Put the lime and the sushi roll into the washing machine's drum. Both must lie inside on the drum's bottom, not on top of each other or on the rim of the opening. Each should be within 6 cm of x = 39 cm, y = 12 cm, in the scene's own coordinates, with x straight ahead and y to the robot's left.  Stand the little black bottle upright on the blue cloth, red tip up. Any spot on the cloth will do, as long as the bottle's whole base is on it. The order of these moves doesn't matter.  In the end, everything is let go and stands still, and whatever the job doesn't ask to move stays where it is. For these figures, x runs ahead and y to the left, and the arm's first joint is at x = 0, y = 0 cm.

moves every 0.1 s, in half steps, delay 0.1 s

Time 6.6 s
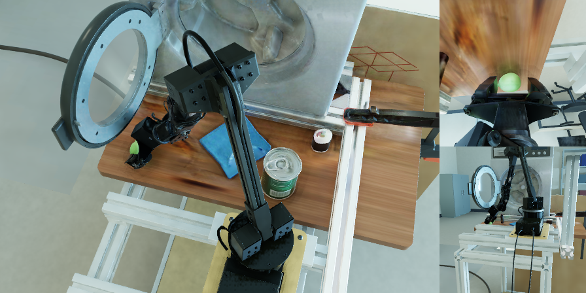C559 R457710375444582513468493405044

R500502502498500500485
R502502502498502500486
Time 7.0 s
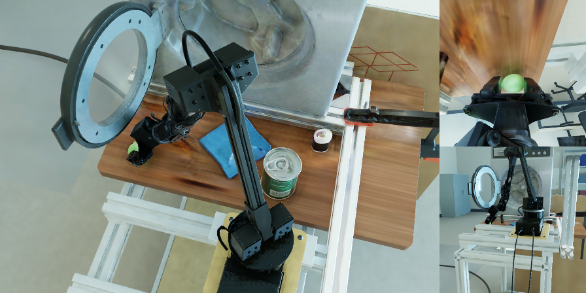C559 R457710375444582513468493405037

R502504500
hold
R504504500
R504504500
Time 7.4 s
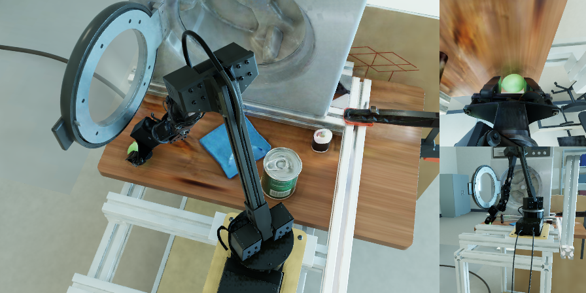C559 R457710375444582513468493405037

R502504500
hold
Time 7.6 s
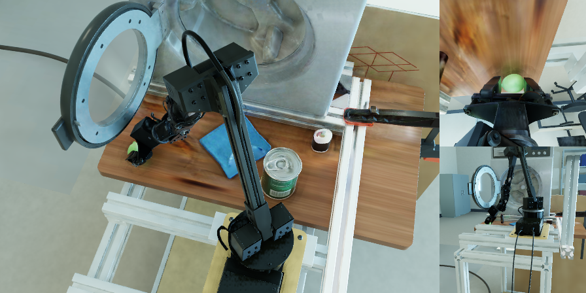C559 R457710375444581513468493405037

R504504500
R504504500
R502504500
R502504500
R504504500
R502504500
R504504500
R514484497
R526468495500502500490
R548444502506508496490
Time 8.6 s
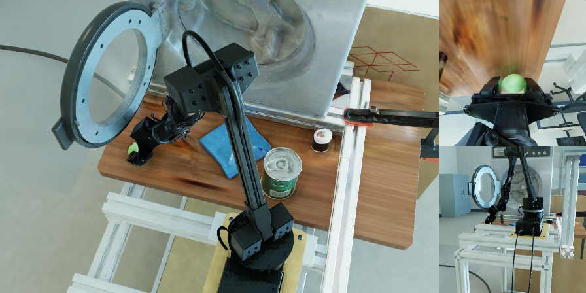C559 R458708374444582512470493405037

R567428511510514491490
R576430528513522487490
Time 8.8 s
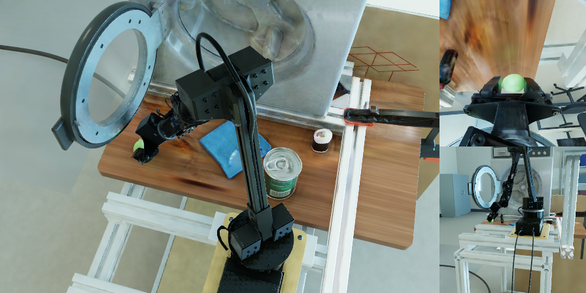C559 R462703374446583514467495406037

R578440542515530481490
R574454542511528479490
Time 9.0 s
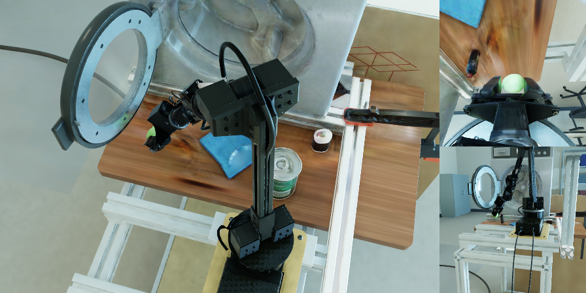C559 R469697376453585522460501408037

R564460541509524482490
R548468534505520488490
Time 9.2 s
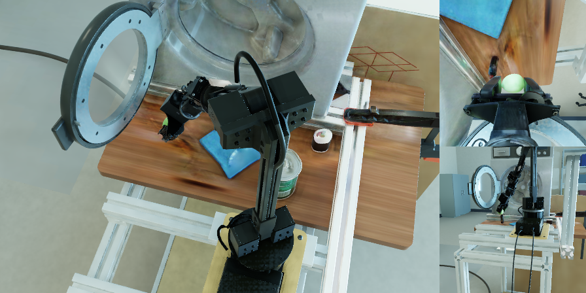C559 R476693380463588529452508413037

R548468536505520488490
R556468535503522484490
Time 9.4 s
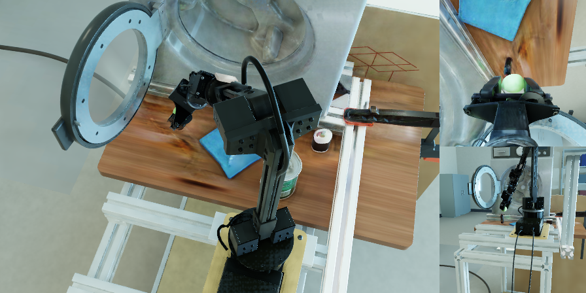C559 R481690384469589533447513416037

R550468535503518486490
R550472537501518488490
